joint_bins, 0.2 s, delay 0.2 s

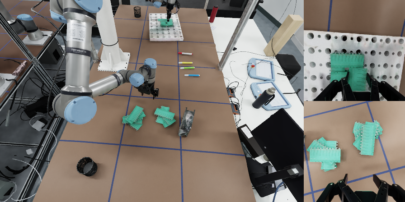R joints 38 -94 114 -78 116 163, 355 -450 74, -4 -7 -100, -96 28 2, 87. L joints -66 -92 -91 -107 -138 -39, 487 628 105, -10 -8 -99, 11 -99 7, 60. Camera 419 -1140 1004, -3 57 -82, 100 7 1

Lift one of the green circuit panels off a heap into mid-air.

128 113 130 139 128 131 255 128 128 128 128 128 128 77
